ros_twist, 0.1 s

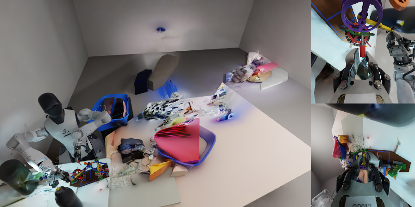R 574 -64 272, 55 54 -64, -25 -62 -74, 7. L 406 19 263, 63 -33 -70, 60 -36 71, 17. Camera 1532 217 1658, -66 42 -62, 53 85 0

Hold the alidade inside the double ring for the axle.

right_twist: {linear: {x: -0.018, y: 0.021, z: -0.012}, angular: {x: 0.00, y: 0.00, z: 0.00}}
right_gripper: {position: 0.000}
left_twist: {linear: {x: 0.000, y: 0.000, z: 0.000}, angular: {x: 0.00, y: 0.00, z: 0.00}}
left_gripper: {position: 0.000}
